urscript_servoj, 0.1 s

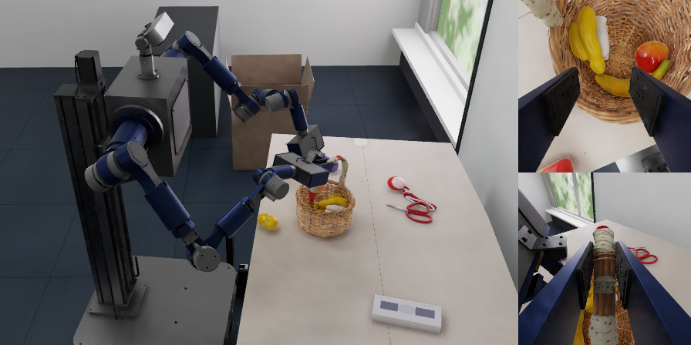R joints -54 75 50 -98 41 43 -5, 547 19 252, 61 73 -30, 77 -64 0, 19. L joints -135 -97 147 -86 -24 99 -40, 517 88 144, 30 -15 -94, -41 -91 2, 46. Camera 504 -1558 1290, -9 82 -56, 99 11 0
servoj([-0.9400, 1.3118, 0.8647, -1.7177, 0.7227, 0.7510, -0.0821]) # right
rq_move(199) # right
servoj([-2.3566, -1.7011, 2.5743, -1.5082, -0.4229, 1.7254, -0.6909]) # left
rq_move(118) # left

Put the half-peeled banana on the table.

rq_move(255) # right
servoj([-2.3531, -1.7618, 2.6281, -1.3624, -0.3588, 1.6896, -0.7317]) # left
rq_move(134) # left
